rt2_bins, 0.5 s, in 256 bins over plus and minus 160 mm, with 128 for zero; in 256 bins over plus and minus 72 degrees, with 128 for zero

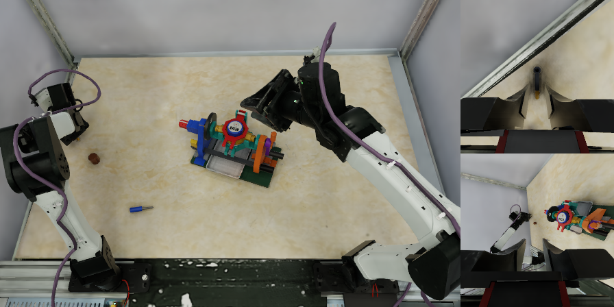R 308 -54 307, 67 59 -46, -8 -55 -83, 38. L 434 500 18, 43 55 -71, 79 -61 1, 34. Camera -167 -35 953, 49 4 -87, 1 -100 -4

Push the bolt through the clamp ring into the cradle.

0 128 128 128 128 128 128 142 128 128 128 128 128 128 255
